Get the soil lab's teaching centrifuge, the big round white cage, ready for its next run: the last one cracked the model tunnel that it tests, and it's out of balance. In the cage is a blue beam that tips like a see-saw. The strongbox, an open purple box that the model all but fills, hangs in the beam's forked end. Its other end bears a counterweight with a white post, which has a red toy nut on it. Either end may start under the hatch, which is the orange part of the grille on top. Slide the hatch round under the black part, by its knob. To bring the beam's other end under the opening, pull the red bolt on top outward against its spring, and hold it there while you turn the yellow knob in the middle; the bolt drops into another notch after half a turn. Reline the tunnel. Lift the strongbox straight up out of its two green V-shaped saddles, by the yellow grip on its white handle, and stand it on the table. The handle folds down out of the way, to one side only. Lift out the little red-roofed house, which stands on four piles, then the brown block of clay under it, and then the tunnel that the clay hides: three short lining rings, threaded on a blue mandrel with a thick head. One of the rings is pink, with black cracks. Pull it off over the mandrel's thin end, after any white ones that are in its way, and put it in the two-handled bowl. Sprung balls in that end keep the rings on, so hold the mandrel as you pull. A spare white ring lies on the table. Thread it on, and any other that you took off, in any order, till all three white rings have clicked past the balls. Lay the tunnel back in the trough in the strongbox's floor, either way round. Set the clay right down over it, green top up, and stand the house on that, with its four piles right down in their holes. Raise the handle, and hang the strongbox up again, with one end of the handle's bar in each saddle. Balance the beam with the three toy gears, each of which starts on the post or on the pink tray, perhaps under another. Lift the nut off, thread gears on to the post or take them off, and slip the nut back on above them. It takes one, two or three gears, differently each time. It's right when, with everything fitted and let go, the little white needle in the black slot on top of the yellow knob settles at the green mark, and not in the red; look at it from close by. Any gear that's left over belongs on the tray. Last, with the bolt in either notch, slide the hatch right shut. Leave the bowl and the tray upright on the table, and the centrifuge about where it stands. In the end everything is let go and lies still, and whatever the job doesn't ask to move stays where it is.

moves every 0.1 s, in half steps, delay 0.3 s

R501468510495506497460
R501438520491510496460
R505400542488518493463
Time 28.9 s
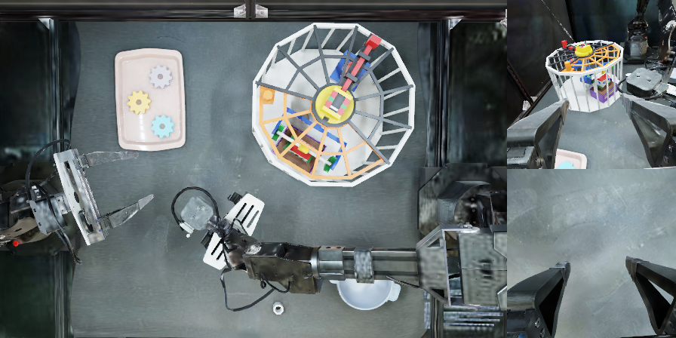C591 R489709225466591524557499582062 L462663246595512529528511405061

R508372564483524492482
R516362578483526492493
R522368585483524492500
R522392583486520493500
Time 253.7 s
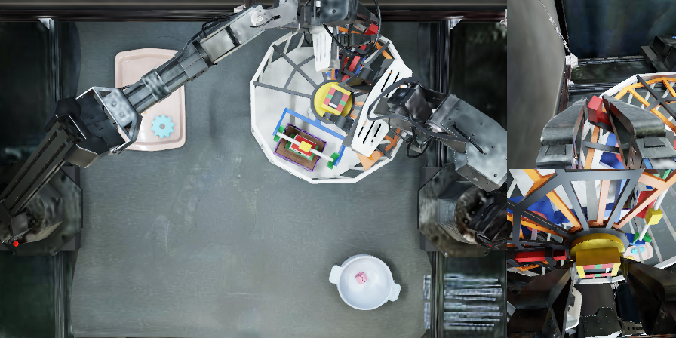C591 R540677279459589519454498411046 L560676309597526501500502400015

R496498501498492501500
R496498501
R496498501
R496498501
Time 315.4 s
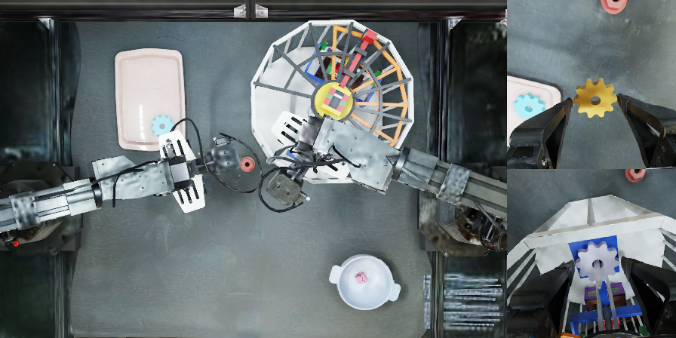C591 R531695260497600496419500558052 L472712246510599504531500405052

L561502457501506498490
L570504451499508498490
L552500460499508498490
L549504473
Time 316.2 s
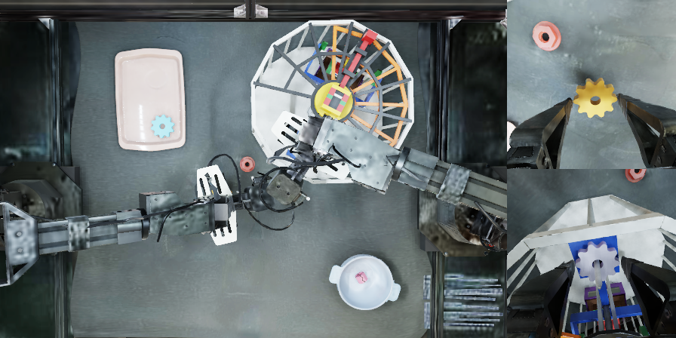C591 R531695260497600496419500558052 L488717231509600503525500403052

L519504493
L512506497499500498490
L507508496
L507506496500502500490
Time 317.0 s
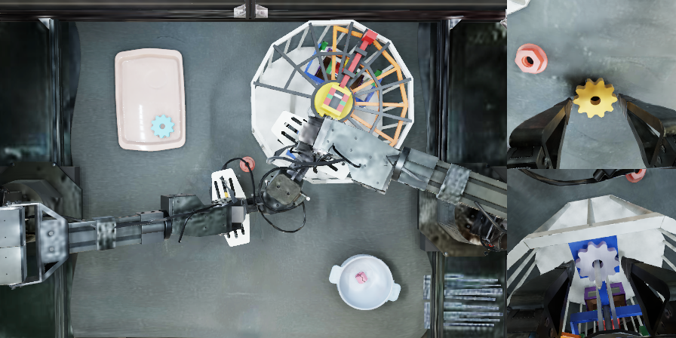C591 R531695260497600496419500558052 L493722229508600502524500403052

L501498498
L501496498
L501496498
L501496498
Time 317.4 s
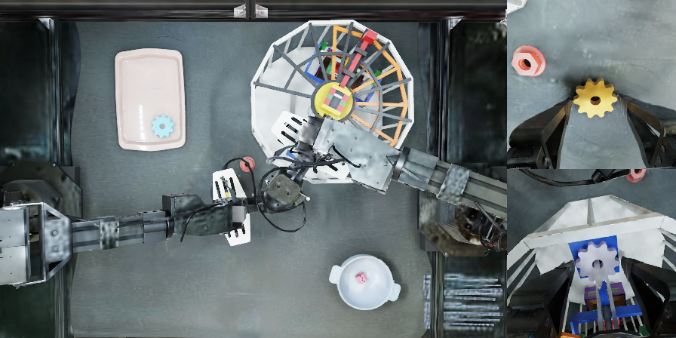C591 R531695260497600496419500558052 L493724229509600502524500403052

L501496496
L501496498
L502496499
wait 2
L502496501
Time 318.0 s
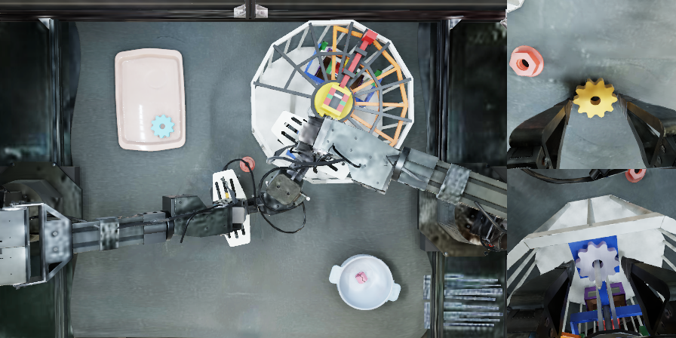C591 R531695260497600496419500558052 L493724229509600502523500403052

hold
hold
L500498500500500500514
L501498502500498500509
L500498500500498500506
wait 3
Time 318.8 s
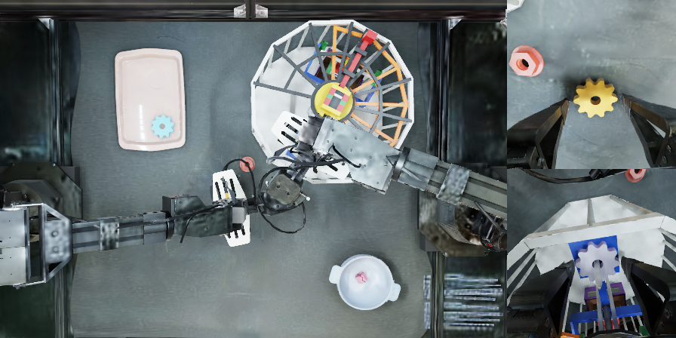C591 R531695260497600496419500558052 L493724229509600502523500403060

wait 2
L497478497501500498500
L495460495501500496500
L472456478
L449464464
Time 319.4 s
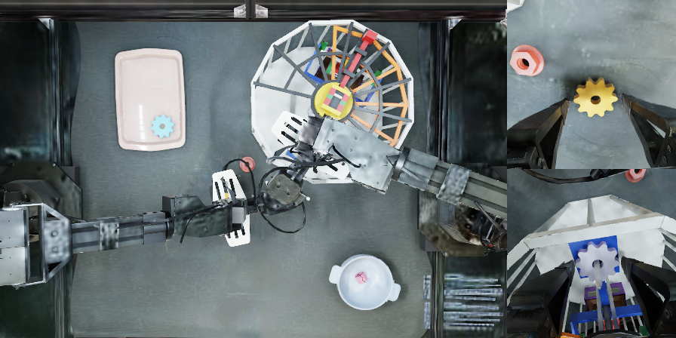C591 R531695260497600496419500558052 L493724229509600502523500403060

L444474459
L436480467
L425482480
L427484488
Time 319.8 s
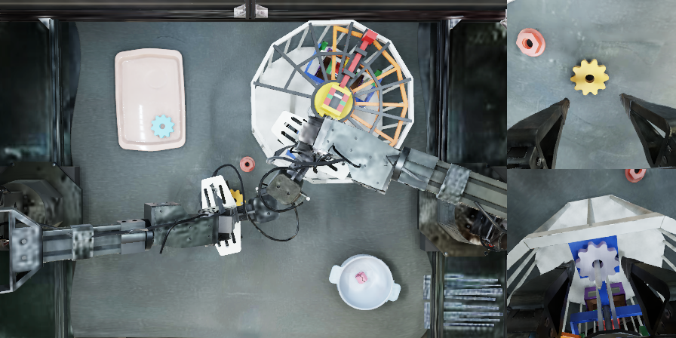C591 R531695260497600496419500558052 L488715225511599503524500403060

L426488503
L423492512
L426494519
L424494526
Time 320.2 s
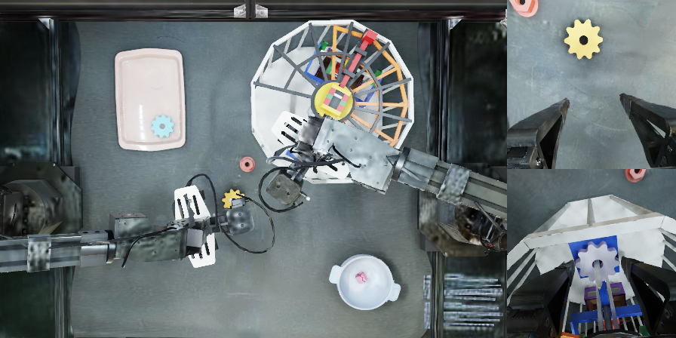C591 R531695260497600496419500558052 L476711222512599503524500403060

L421496531
L427496529
L432500524
L441502518
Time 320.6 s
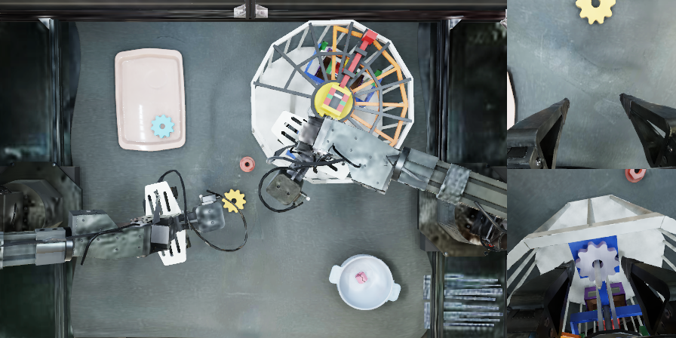C591 R531695260497600496419500558052 L464707224512599503523500403060

L449504511
L457504509
L463506510
L471508508
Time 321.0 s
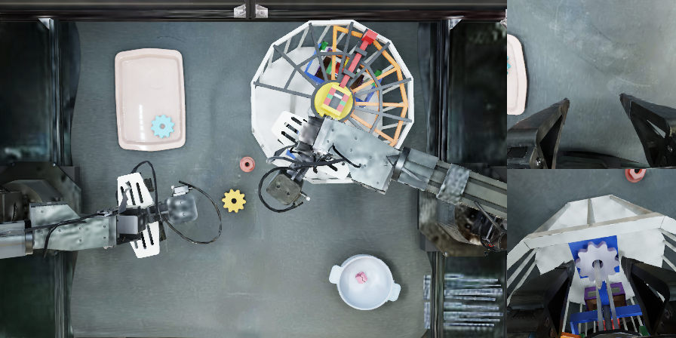C591 R531695260497600496419500558052 L454705228513599503523500403060

L475508508
L477510506
L477510506
L478510504500500506500
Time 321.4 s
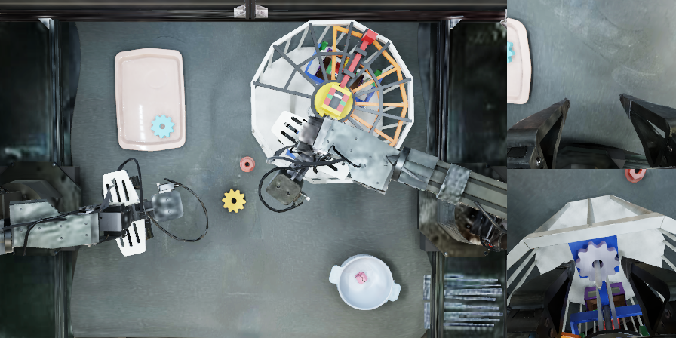C591 R531695260497600496419500558052 L448704229513599503523500403060

L479512506500500506500
L485512504500500506500
L490514503500500506500
L492514502500500506500
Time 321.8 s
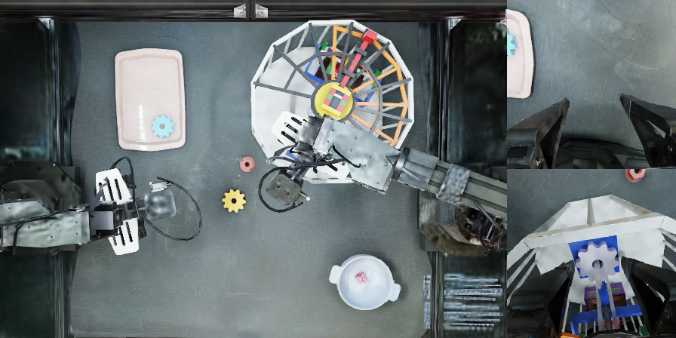C591 R531695260497600496419500558052 L445703229514599503523500403060

L495512503500500506500
L494514502500500506500
L494514502498500507500
L494512502
L498508501
L498504501
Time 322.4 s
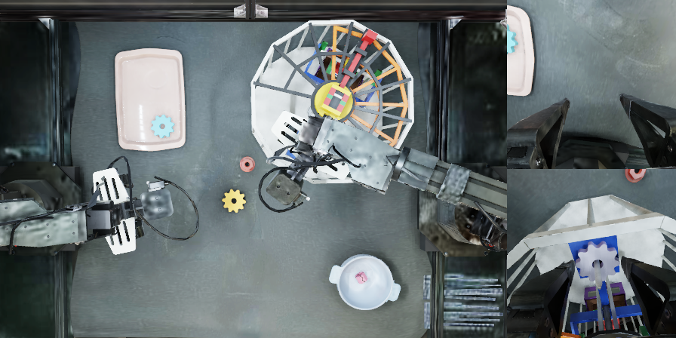C591 R531695260497600496419500558052 L444703230513599503523500403060

hold
hold
hold
R501500502500500500514
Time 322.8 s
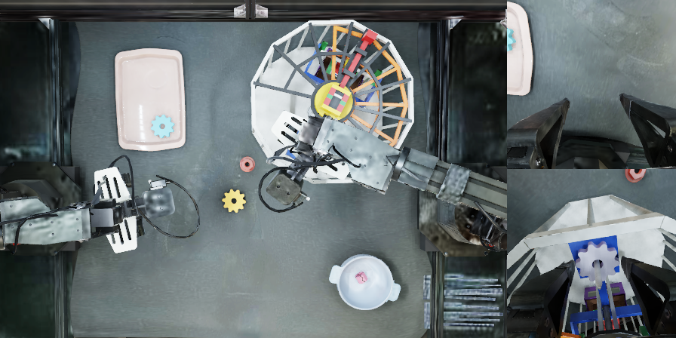C591 R531695260497600496419500558052 L444704230511599502523500403060

R502500499500500500511
R500500500500500500508
hold
hold
hold
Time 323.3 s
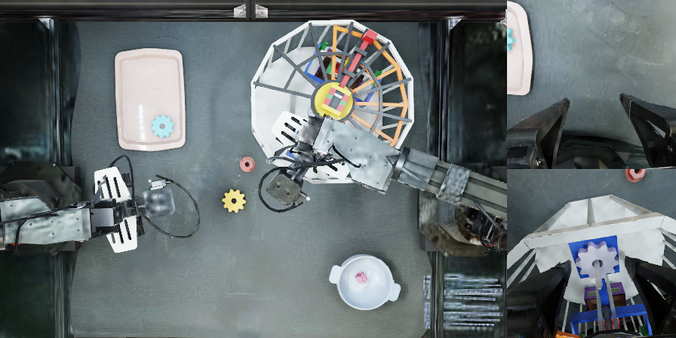C591 R531695260497600496419500558061 L444704230511599502523500403060

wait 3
R494470502501500504500
R490440503502500508500
R491400504502500508500
R497372503502500508500
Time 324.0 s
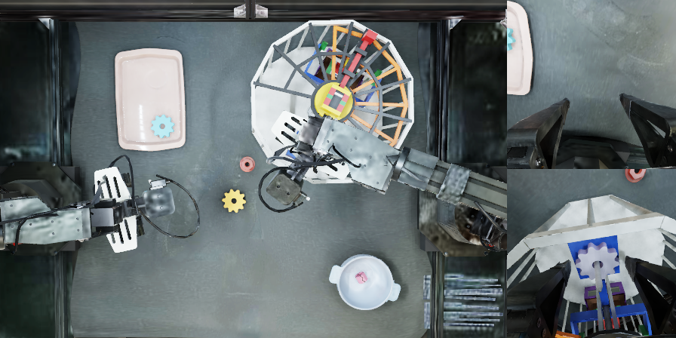C591 R531695260497600496419500558061 L444704230510599502523500403060

R479392485501502504500
R460424467
R454452458501502502500
R445482448
